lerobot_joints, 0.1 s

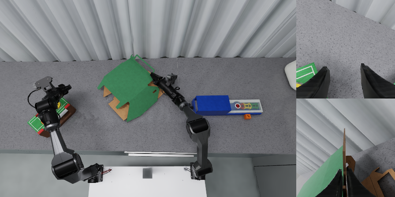R joints 18 124 -81 -36 -47 77, 557 -51 93, 74 67 -1, 46 -52 -72, 2. L joints 21 89 -94 -5 53 -6, 411 445 221, 68 20 -70, 42 -90 14, 37. Camera -1 -4 1056, 38 -1 -92, -3 -100 0
{"right_j1.pos": 17.6, "right_j2.pos": 124.2, "right_j3.pos": -80.6, "right_j4.pos": -36.1, "right_j5.pos": -46.8, "right_j6.pos": 77.1, "right_grip.pos": 2, "left_j1.pos": 21.0, "left_j2.pos": 88.8, "left_j3.pos": -93.6, "left_j4.pos": -4.5, "left_j5.pos": 53.5, "left_j6.pos": -6.1, "left_grip.pos": 37}

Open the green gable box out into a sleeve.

{"right_j1.pos": 17.4, "right_j2.pos": 124.0, "right_j3.pos": -81.0, "right_j4.pos": -31.8, "right_j5.pos": -49.0, "right_j6.pos": 77.5, "right_grip.pos": 0, "left_j1.pos": 16.6, "left_j2.pos": 89.0, "left_j3.pos": -91.8, "left_j4.pos": -6.5, "left_j5.pos": 47.8, "left_j6.pos": -5.9, "left_grip.pos": 38}
